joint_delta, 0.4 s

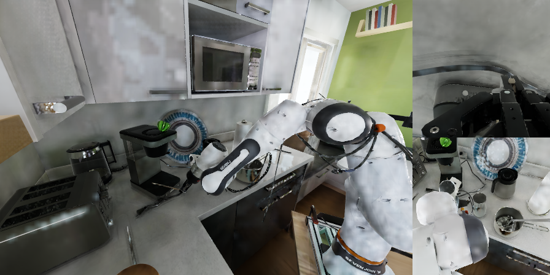R joints 4 23 2 -120 16 178 -19, 719 50 41, 57 7 -82, -13 99 0, 6. Camera 344 536 564, 40 -84 -35, -90 -43 0

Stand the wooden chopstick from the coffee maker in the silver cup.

R592382396489367328583494
